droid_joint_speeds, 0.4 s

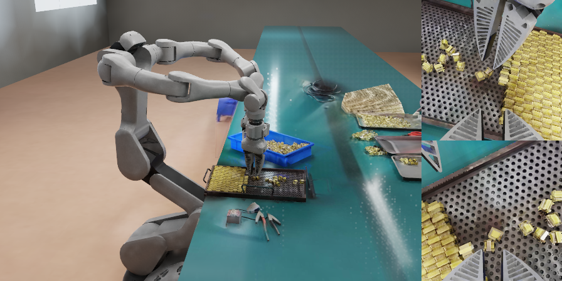R joints -1 -17 -93 -71 31 -63 59, 550 -12 51, -4 16 -99, 97 -23 -7, 19. L joints -4 65 100 -108 -66 43 -33, 507 96 96, 11 -55 -83, -91 -40 14, 24. Camera 949 -1673 815, -32 88 -34, 94 34 0

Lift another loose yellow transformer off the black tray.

[0.01, 0.04, -0.11, 0.07, 0.18, 0.08, -0.15, 0.83, 0.00, 0.00, 0.00, 0.00, 0.00, 0.00, 0.00, 0.81]
